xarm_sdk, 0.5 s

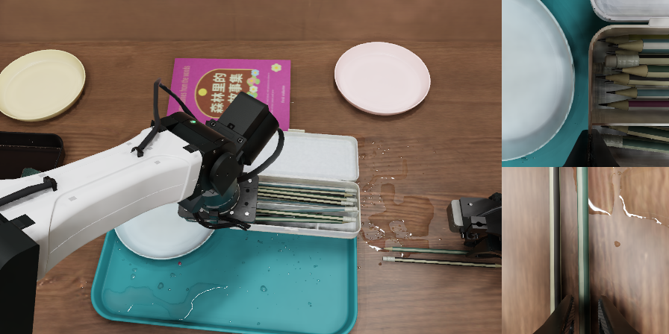R 287 -325 17, 1 37 -93, 100 -5 0, 17. L 312 61 91, 23 1 -97, -6 -100 -2, 2. Camera 1 -14 729, 52 5 -85, 4 -100 -4
right.set_servo_cartesian([286.6, -324.8, 17.3, -179.7, -21.8, 87.2])
right.set_gripper_position(157)
left.set_servo_cartesian([312.0, 61.1, 91.4, -178.6, -13.2, -3.6])
left.set_gripper_position(19)

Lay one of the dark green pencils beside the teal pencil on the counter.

right.set_servo_cartesian([310.0, -288.7, 123.9, -184.1, -23.9, 88.0])
right.set_gripper_position(236)
left.set_servo_cartesian([312.1, 61.3, 91.4, -178.5, -13.2, -3.6])
left.set_gripper_position(0)
